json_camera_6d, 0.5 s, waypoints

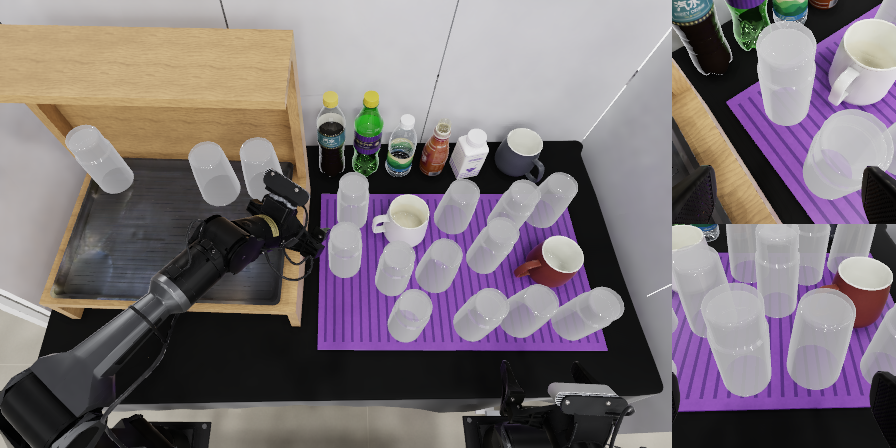R 311 222 642, 3 -54 84, 100 3 -1, 101. L -53 -5 749, 42 -14 90, 79 54 -29, 77. Camera 865, -1 -46 -89
{"right": {"position": [0.311, 0.222, 0.642], "rotation": [0.019, -0.839, -0.544, 0.999, 0.030, -0.011], "gripper": 0.101}, "left": {"position": [-0.053, -0.005, 0.749], "rotation": [0.444, -0.830, -0.338, 0.792, 0.540, -0.285], "gripper": 0.077}}

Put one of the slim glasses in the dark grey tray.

{"right": {"position": [0.311, 0.222, 0.642], "rotation": [0.019, -0.839, -0.544, 0.999, 0.030, -0.012], "gripper": 0.101}, "left": {"position": [0.002, 0.024, 0.776], "rotation": [0.505, -0.786, -0.357, 0.719, 0.612, -0.329], "gripper": 0.077}}
